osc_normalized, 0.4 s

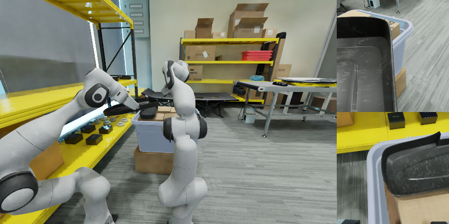R 481 -89 729, 3 51 -86, 99 -15 -5, 49. L 201 33 727, 49 -54 -68, -79 -61 -8, 14. Camera -520 -225 943, 94 9 -32, 10 -100 0

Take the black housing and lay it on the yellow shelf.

[0.097, 0.205, -0.114, 0.021, 0.051, -0.600, -0.30, 0.106, 0.575, 0.394, -0.004, 0.027, 0.486, 1.00]
